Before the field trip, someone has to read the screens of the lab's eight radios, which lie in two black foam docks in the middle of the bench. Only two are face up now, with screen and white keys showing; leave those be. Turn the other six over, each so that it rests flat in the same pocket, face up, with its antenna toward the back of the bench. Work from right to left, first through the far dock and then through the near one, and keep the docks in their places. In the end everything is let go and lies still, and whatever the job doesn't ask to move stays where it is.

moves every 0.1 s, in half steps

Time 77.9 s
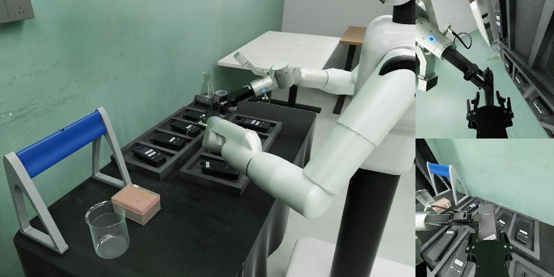C530 R507621521409541493492500600055e642608548 L503618516491500600464593497051e554609386

L498500518
L498500516
L498500514
L498500514
L498500516500498500463
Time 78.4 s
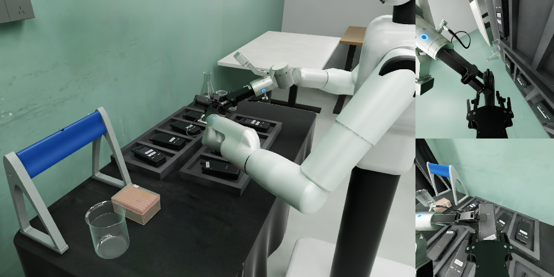C530 R507621522409541493492500600055e642608548 L502618520491500600464593497046e553609390

L498500516500498500463
L499500510500500500474
L503496506502502500487
R499500496498500500517 L502496502502502500487
R501500496498500500517 L502496502502500500487
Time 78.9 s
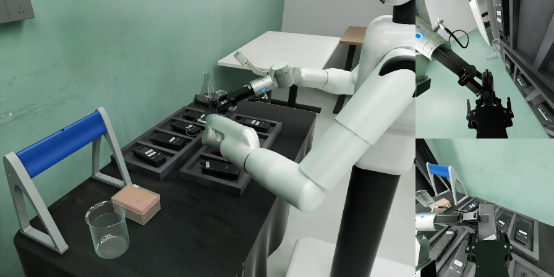C530 R507620522409540493492500600062e642608548 L502618522491500600464593496027e553609391

R516488498500500500513 L502496502
R531476502 L502496500
R535470508 L502496500
R531474508
R525480507
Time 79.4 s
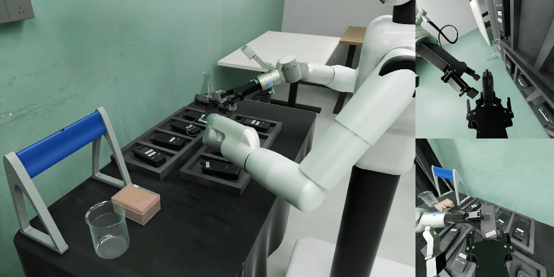C530 R514614521409540492491500600069e647607550 L502618522491500600464593497027e553610391

R515488506
R513492506 L498498500500500486490
R513492506 L498498500503500473490
R513490506 L500498500504500471490
R513492504 L500502500502500471490
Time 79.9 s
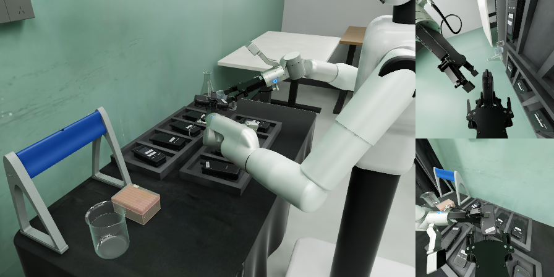C530 R516612522409540492491500600069e649606551 L502617522491499600478598499027e554610392

R513492506 L500504500500500472490
R513492506 L500502500503500473490
R509494507 L500502500502500482490
R504498503 L500502500505500445490
R501502504 L500500500510500402490
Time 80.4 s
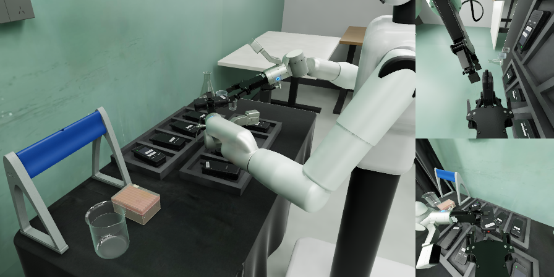C530 R519610522409540492492500600069e650605551 L502618522491500600520598502027e557612394

R501502504 L500502500512500390490
R501502504 L500502500510500390490
L500504500510500390490
L502500500512500392490
L502498502512500392490
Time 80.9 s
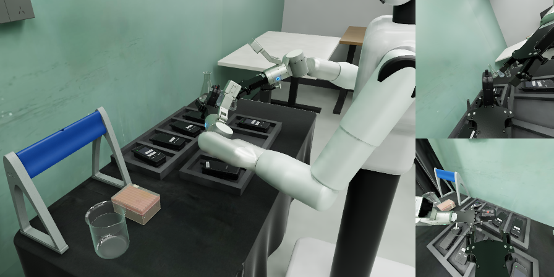C530 R519610522409540493492500600069e651606551 L501619522490501600594533509027e565617400

L502496502512500390490
L502494502512500390490
L502496500512500392490
L502494500512500392490
L502494500512500390490e522504529
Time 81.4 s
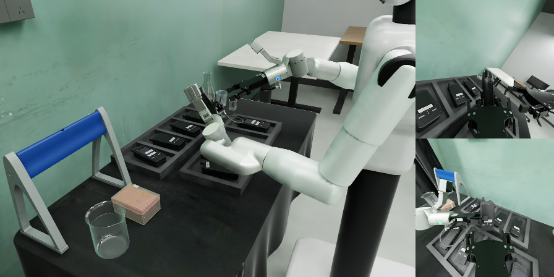C530 R519610522409540493492500600069e651605551 L502619522491501600583444508027e571619407

L500492500513498399490e520502532
L500498500511500410490
L500496502507500449490
L498494502504498485490
hold
